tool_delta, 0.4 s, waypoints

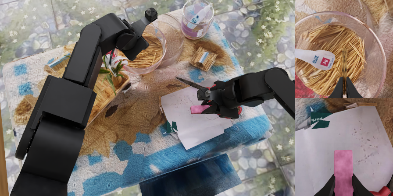R 161 782 255, -55 84 -3, -6 0 100, 19. L -33 726 429, 32 91 26, 62 0 -79, 4. Camera 820, -1 94 35, 100 1 0

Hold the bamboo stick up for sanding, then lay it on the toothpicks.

R505500501500501500481 L501502505499498501496
